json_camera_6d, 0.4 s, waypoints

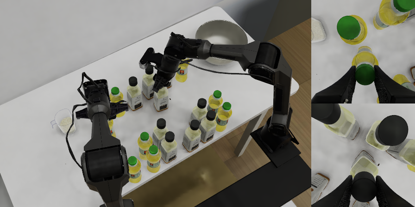R 20 -77 1194, -20 41 89, 47 -75 46, 30. L -172 47 1133, -4 33 94, 98 -16 10, 28. Camera 1150, 0 -52 -86
{"right": {"position": [0.020, -0.077, 1.194], "rotation": [-0.859, -0.509, 0.046, 0.472, -0.755, 0.456], "gripper": 0.030}, "left": {"position": [-0.172, 0.047, 1.133], "rotation": [-0.187, -0.932, 0.312, 0.981, -0.163, 0.102], "gripper": 0.028}}

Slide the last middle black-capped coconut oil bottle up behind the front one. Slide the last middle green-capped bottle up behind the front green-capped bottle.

{"right": {"position": [0.040, -0.051, 1.175], "rotation": [-0.882, -0.471, 0.021, 0.426, -0.776, 0.465], "gripper": 0.000}, "left": {"position": [-0.154, 0.069, 1.116], "rotation": [-0.134, -0.939, 0.318, 0.990, -0.117, 0.073], "gripper": 0.000}}
